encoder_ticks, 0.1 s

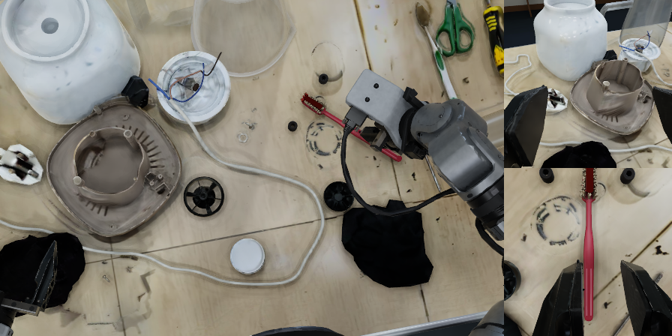R joints -51 -53 35 1 33 62 35, 334 -163 57, 34 31 -89, 75 -66 5, 27. L joints 2 26 62 -36 -11 54 -73, 228 282 171, 90 -35 -27, -35 -93 5, 80. Camera 113 30 964, 20 -3 -98, -14 -99 0
1471,1440,2450,2059,2421,2750,2442,27,2075,2347,2755,1638,1918,2664,1219,80

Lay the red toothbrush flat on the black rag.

1436,1464,2473,2101,2412,2757,2460,28,2075,2347,2755,1638,1918,2664,1219,80
